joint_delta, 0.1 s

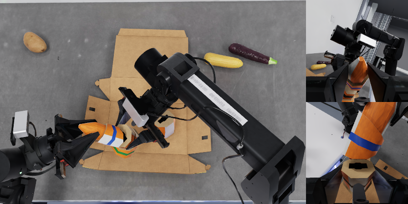R joints 42 116 113 -80 -49 -83, 220 65 208, -43 63 -65, 81 59 4, 50. L joints -9 46 18 51 57 -39, 208 119 288, 37 -91 20, -89 -29 35, 34. Camera -15 -15 848, 46 2 -89, 2 -100 -1

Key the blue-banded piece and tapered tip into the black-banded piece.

R500500500500500500458 L495500506481499517466
